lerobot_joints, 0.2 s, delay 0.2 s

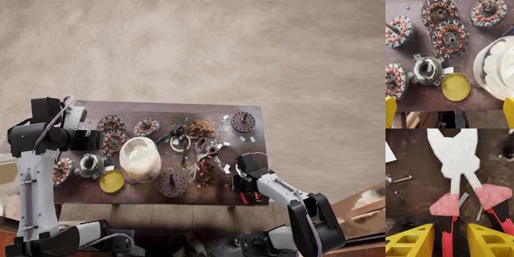R joints 21 83 34 -28 2 21, 231 -223 14, 22 6 -97, 1 -100 -6, 28. L joints 12 76 97 -84 6 11, 270 349 318, 46 0 -89, -1 -100 -1, 94. Camera -82 -17 987, 52 1 -85, 3 -100 1
{"right_j1.pos": 20.9, "right_j2.pos": 82.6, "right_j3.pos": 33.9, "right_j4.pos": -28.5, "right_j5.pos": 1.7, "right_j6.pos": 20.6, "right_grip.pos": 29, "left_j1.pos": 11.7, "left_j2.pos": 76.0, "left_j3.pos": 97.0, "left_j4.pos": -84.1, "left_j5.pos": 5.6, "left_j6.pos": 10.9, "left_grip.pos": 100}

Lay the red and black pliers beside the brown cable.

{"right_j1.pos": 21.0, "right_j2.pos": 77.8, "right_j3.pos": 37.9, "right_j4.pos": -37.0, "right_j5.pos": 1.6, "right_j6.pos": 20.8, "right_grip.pos": 30, "left_j1.pos": 11.7, "left_j2.pos": 76.0, "left_j3.pos": 97.0, "left_j4.pos": -84.1, "left_j5.pos": 5.6, "left_j6.pos": 10.9, "left_grip.pos": 100}
